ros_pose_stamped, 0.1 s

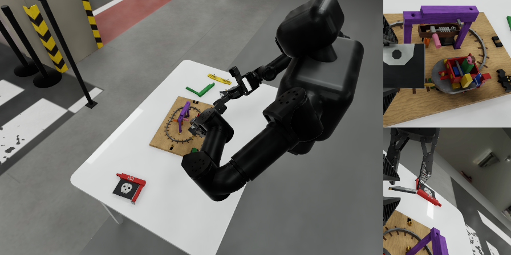R 368 -67 210, 43 89 -16, 61 -42 -67, 19. L 401 75 156, 46 -40 -79, -86 1 -51, 49. Camera 49 745 1082, 31 -55 -78, -87 -50 0
right_pose: {position: {x: 0.3676, y: -0.0672, z: 0.2100}, orientation: {x: -0.748, y: -0.140, z: -0.387, w: 0.521}}
right_gripper: {position: 0.0192}
left_pose: {position: {x: 0.4010, y: 0.0753, z: 0.1563}, orientation: {x: -0.626, y: 0.710, z: -0.320, w: 0.045}}
left_gripper: {position: 0.0492}

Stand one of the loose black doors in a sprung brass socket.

right_pose: {position: {x: 0.3708, y: -0.0544, z: 0.2102}, orientation: {x: -0.745, y: -0.132, z: -0.387, w: 0.526}}
right_gripper: {position: 0.0191}
left_pose: {position: {x: 0.3954, y: 0.0510, z: 0.1702}, orientation: {x: -0.648, y: 0.676, z: -0.348, w: 0.045}}
left_gripper: {position: 0.0071}
